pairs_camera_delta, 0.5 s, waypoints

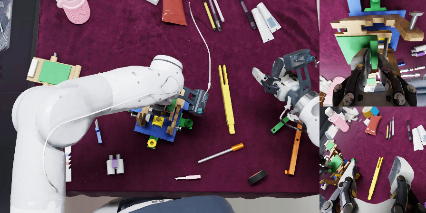R 282 -105 1156, -52 -64 56, 84 -29 45, 69. L 4 -4 1226, -1 24 97, -28 93 -23, 13. Camera 1326, 0 -24 -97

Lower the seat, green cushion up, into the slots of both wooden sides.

R: position x=+0 y=+0 z=+0 grip=+1 | L: position x=-7 y=+22 z=+1 rotation rx=+0.5 ry=+0.5 rz=-0.1 grip=-13
